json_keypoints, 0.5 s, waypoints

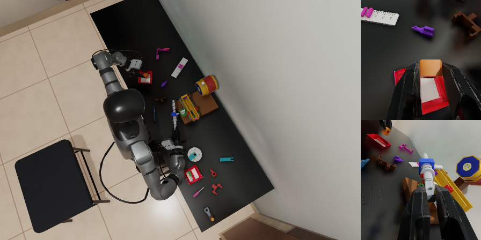R 185 -59 125, 38 93 -2, 74 -29 60, 10. L 170 310 83, 58 -51 -64, -69 -72 -5, 24. Camera 87 -322 1257, 12 25 -96, 90 -44 0
{"right": {"points": [140.2, -170.2, 127.2, 173.9, -54.6, 115.9, 196.5, -63.4, 134.3]}, "left": {"points": [101.2, 370.9, 160.1, 155.2, 294.1, 82.2, 185.5, 326.0, 84.2]}}

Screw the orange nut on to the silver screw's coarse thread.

{"right": {"points": [140.3, -169.7, 127.8, 178.3, -55.7, 120.2, 193.2, -61.6, 132.2]}, "left": {"points": [143.0, 325.5, 174.5, 184.3, 239.3, 101.3, 202.3, 247.0, 105.1]}}
